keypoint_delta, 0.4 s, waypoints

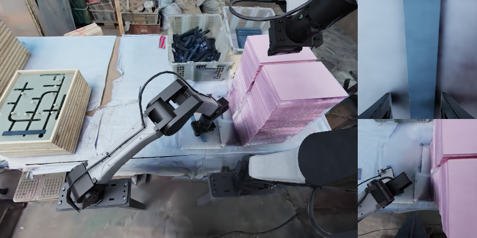R 250 269 368, -3 90 44, 100 0 7, 0. L 136 754 366, -4 100 4, 93 3 38, 47. Camera 768, 3 86 51, 100 -4 0

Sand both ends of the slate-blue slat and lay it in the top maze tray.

R499500499501499501501499501 L497502500461499483543501517
